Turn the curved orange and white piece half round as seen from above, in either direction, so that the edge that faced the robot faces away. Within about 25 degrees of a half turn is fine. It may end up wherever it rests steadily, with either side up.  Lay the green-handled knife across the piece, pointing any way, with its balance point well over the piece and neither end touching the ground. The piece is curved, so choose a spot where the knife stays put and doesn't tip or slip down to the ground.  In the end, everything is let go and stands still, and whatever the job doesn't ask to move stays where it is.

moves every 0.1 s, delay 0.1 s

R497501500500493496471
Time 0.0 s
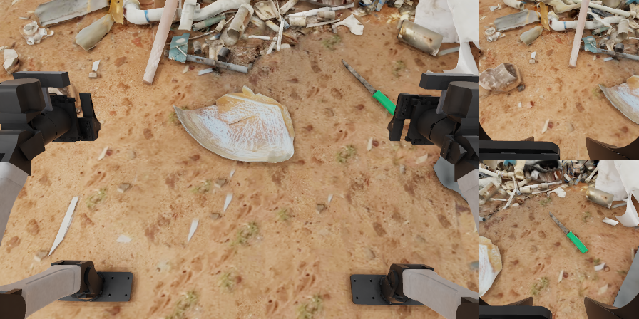C567 R596673342503567574600497498073 L409670350506568573600496495074

R493502500499486492471
R488504500499475485482
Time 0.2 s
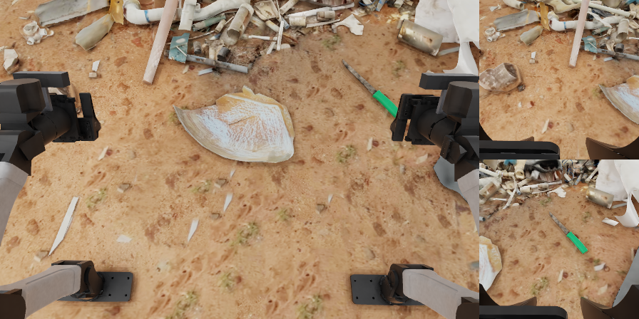C567 R596673342503567574600496500051 L409670350506568573600496495074

R483506500500466480500
R477508501501458476500
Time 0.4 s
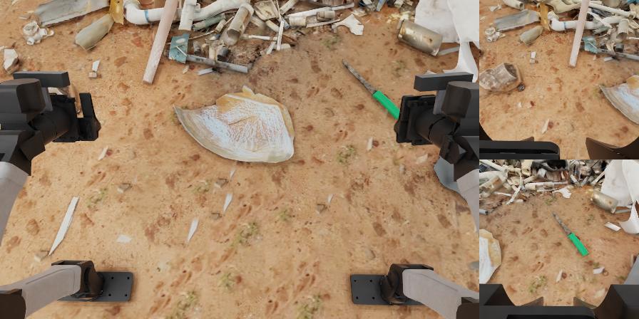C567 R595673342498567574598487514045 L409670350506568573600496495074

R475511501501454474500
R473515501503451473500
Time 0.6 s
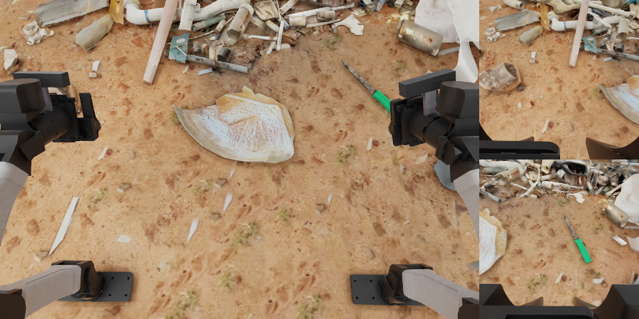C567 R592672343490566574591475534043 L409670350506568573600496495074

R472519501503450473500
R470522500505449473500
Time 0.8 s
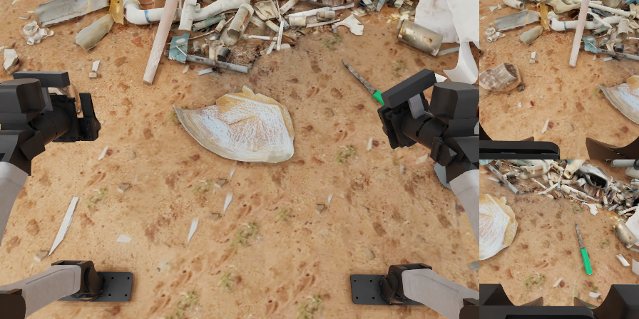C567 R589672344484566573581467548043 L409670350506568573600496495074

R467521501507449474500
R463523501509449475500
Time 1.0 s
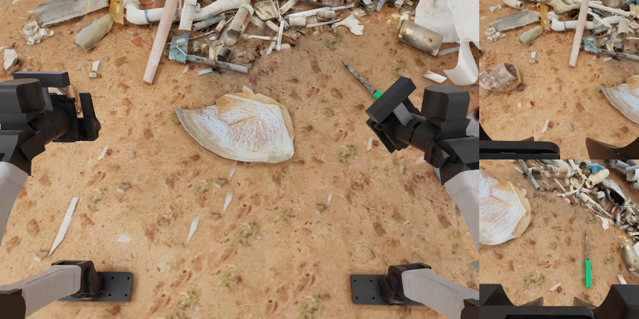C567 R585674345473567569558454567043 L409670350506568573600496495074

R461524501511448476500
R457526500513448478500
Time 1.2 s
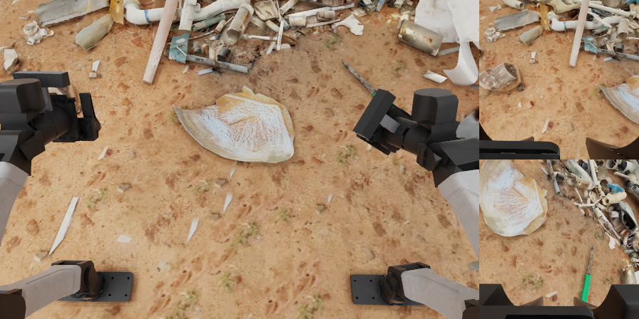C567 R581676345466567566541447574043 L409670350506568573600496495074

R455528498515448479500
R450533495517448482500
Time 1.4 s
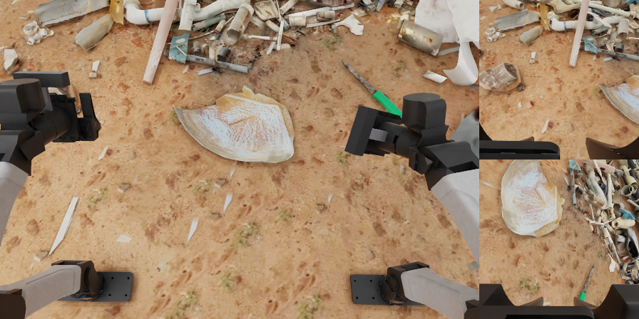C567 R576678346457566561516439577043 L409670350506568573600496495074

R446537492518447484500
R443548485520448490500
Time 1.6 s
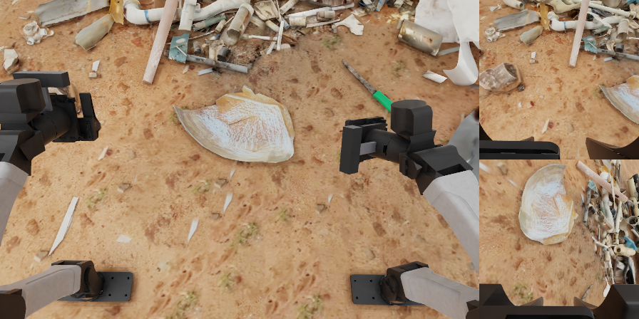C567 R569682346448566555492432573043 L409670350506568573600496495074

R439556480520449494500
R447563482516461500500
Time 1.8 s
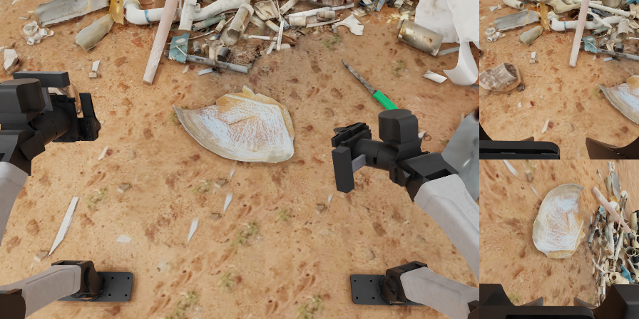C567 R561688345439564547471427562043 L409670350506568573600496495074

R455559488514472505500
R468548500513484509500
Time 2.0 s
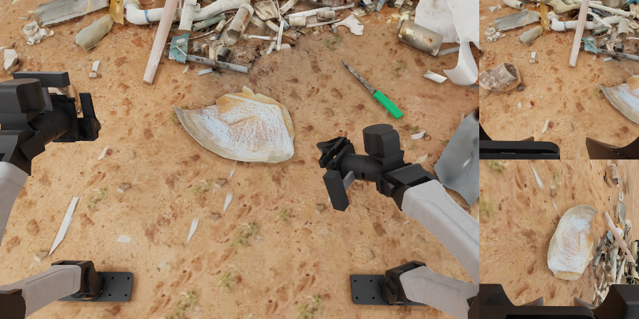C567 R552701341430561536459424550043 L409670350506568573600496495074

R475538508513491511500
R481525510511495511500
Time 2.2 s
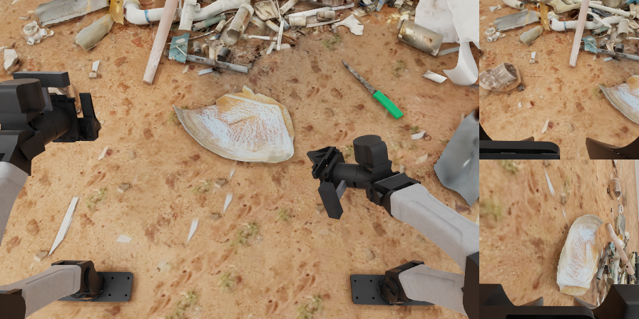C567 R549707341426558535459421546043 L409670350506568573600496495074

R485518508509497510500
R489512503506498508500
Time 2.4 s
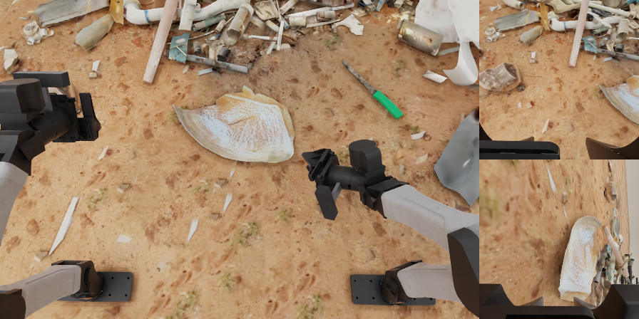C567 R547711343423553536462417541043 L409670350506568573600496495074

R492512498504499507500
R495513494500499504500
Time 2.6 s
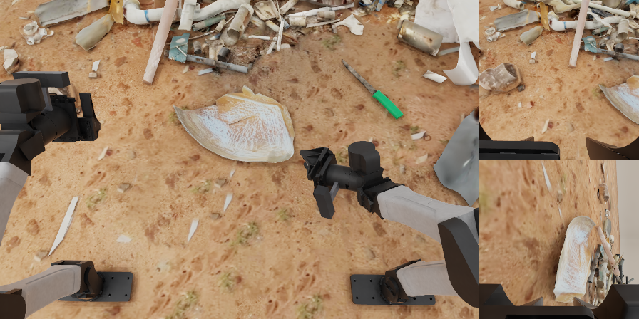C567 R545711345421548539466413536043 L409670350506568573600496495074

R496515491498499502500
R497515490496499501500
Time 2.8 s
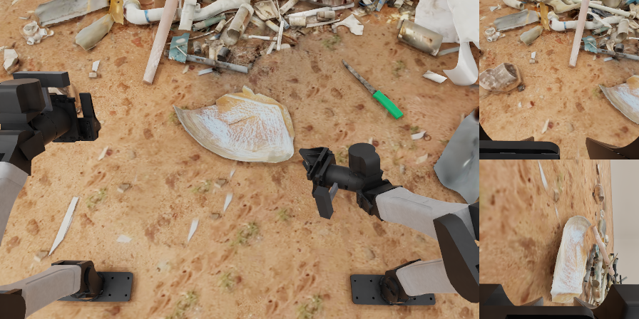C567 R545711346420545541468412534043 L409670350506568573600496495074

R498517489495498500500
R500521487493499499500
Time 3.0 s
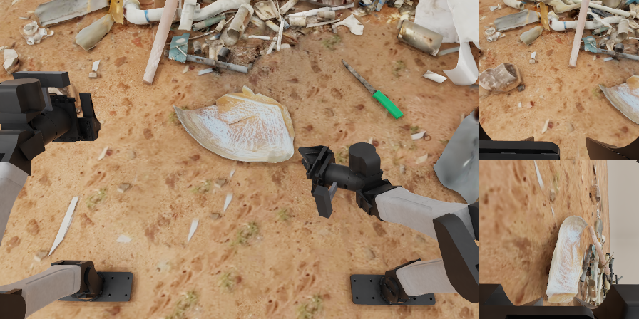C567 R544709347420543541469411532043 L409670350506568573600496495074

R501522487493499499500
R501520488494499499500
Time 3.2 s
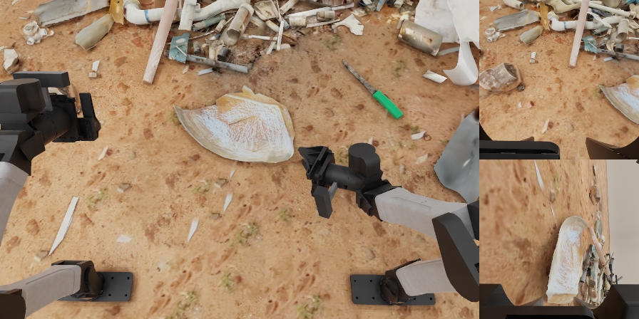C567 R544712345420544540469411534043 L409670350506568573600496495074

R500512492496499499500
R499503497
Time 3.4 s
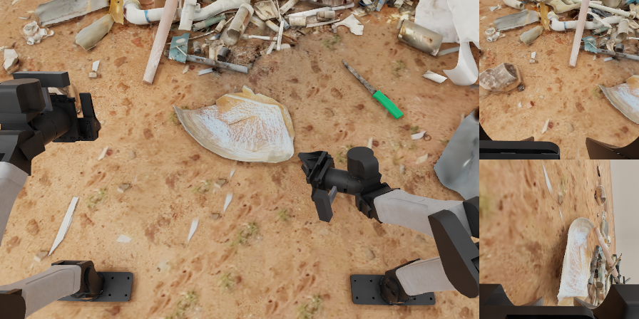C567 R544715344420546538468413537043 L409670350506568573600496495074

R499498500
hold
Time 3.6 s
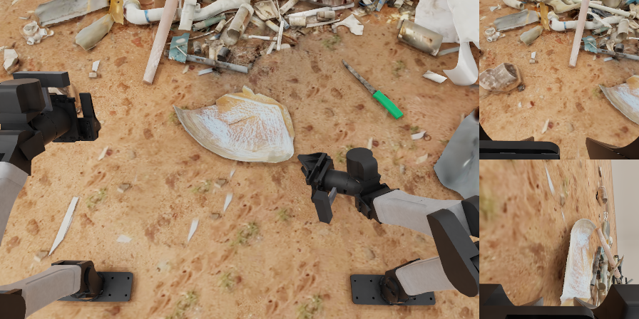C567 R544715343420546538468413537043 L409670350506568573600496495074

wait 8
R491501506
R481502511
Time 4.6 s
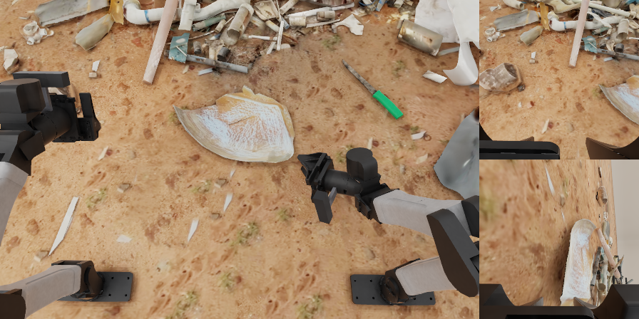C567 R544715343420546538468413537043 L409670350506568573600496495074

R473504517
R473503522
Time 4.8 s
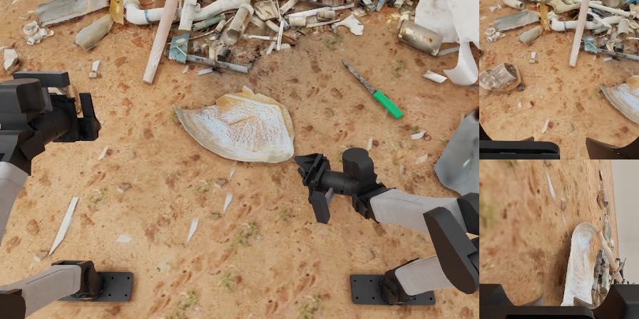C567 R540716343419547535467414538043 L409670350506568573600496495074

R483500522503504500500
R487499521503505500500
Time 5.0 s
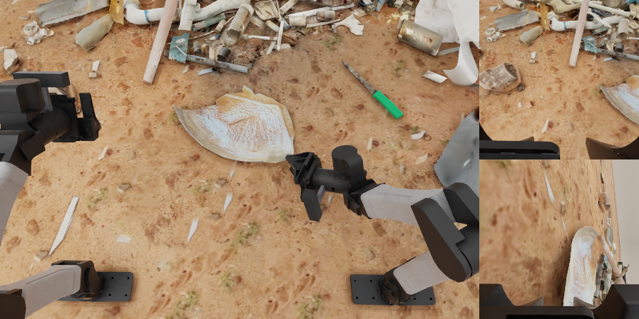C567 R536718344418547533466414538043 L409670350506568573600496495074

R489500519503505500500
R488501518503504500500
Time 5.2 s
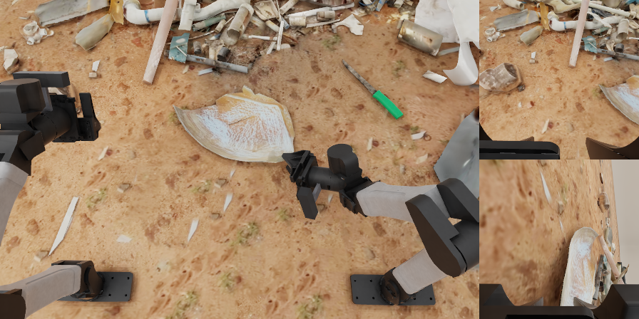C567 R533718346418546534466414538043 L409670350506568573600496495074

R490501516503504500500
R493500515503504500500
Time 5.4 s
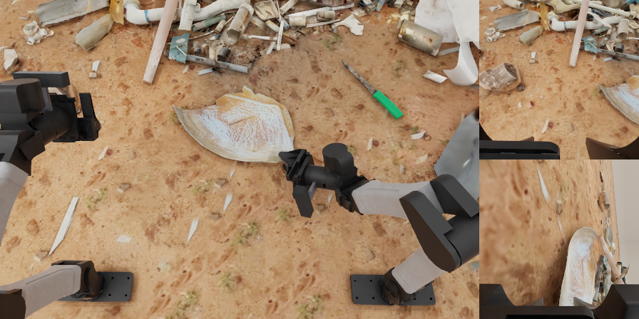C567 R531718347418546534466414538043 L409670350506568573600496495074

R493499515503504500500
R493499515503504499500
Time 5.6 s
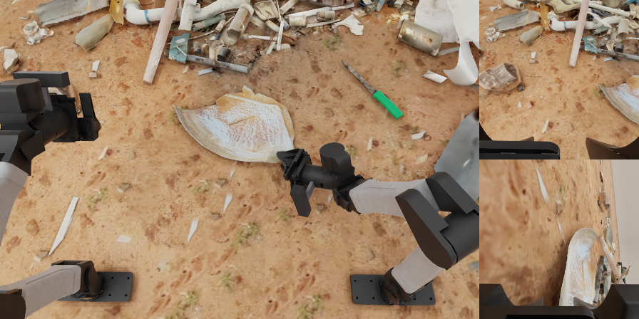C567 R530719347418546534467414537043 L409670350506568573600496495074

R492500515502504499500
R493501514502503499500
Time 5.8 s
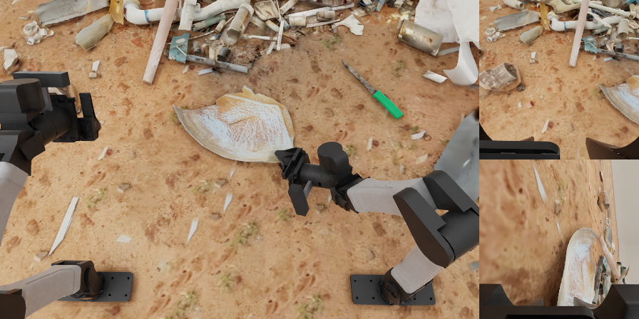C567 R529719348418546534467413537043 L409670350506568573600496495074

R496502512502503500500
R499503510501504499500
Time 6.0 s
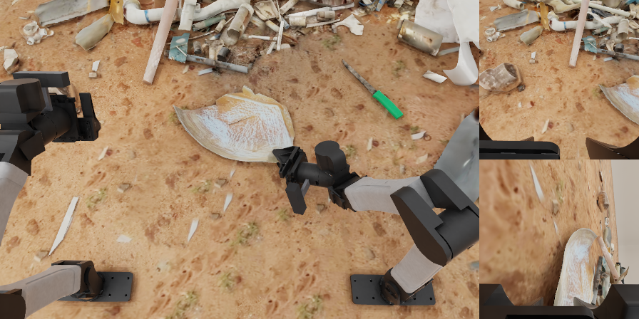C567 R527718349418546534467413537043 L409670350506568573600496495074

R500502509501504499500
R500500509502503499500
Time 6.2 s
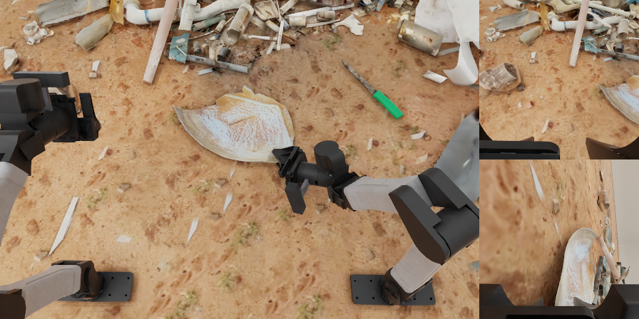C567 R527719349418546534467413537043 L409670350506568573600496495074

R500500509502503500500
R500500509502503500500
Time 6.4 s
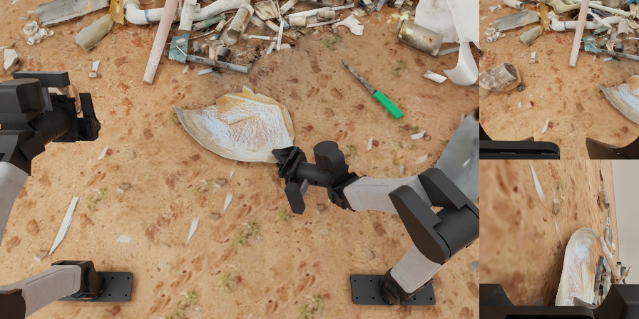C567 R527719349418546535467413537043 L409670350506568573600496495074

R500500508502503500500
R500499506
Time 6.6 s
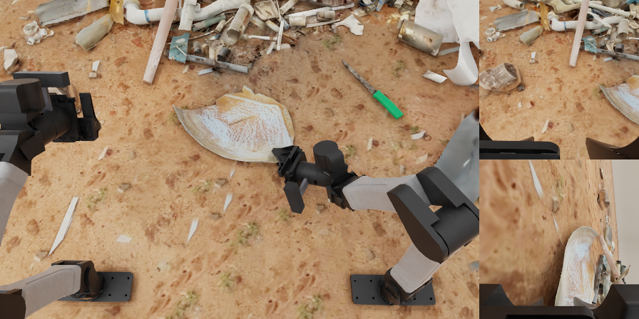C567 R527719351419546536467413537043 L409670350506568573600496495074

R500498503
hold
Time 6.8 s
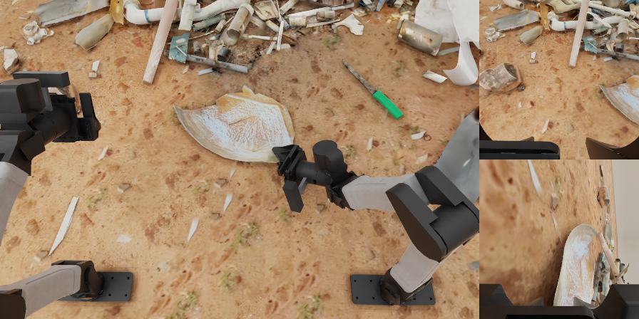C567 R528719352420546538467413537043 L409670350506568573600496495074

hold
hold
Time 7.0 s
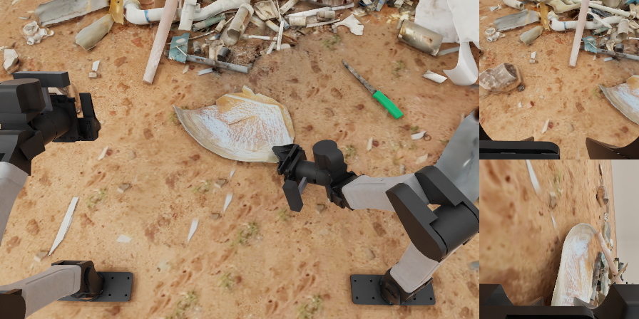C567 R528719352420546538468413536043 L409670350506568573600496495074

hold
R500501499501499503460
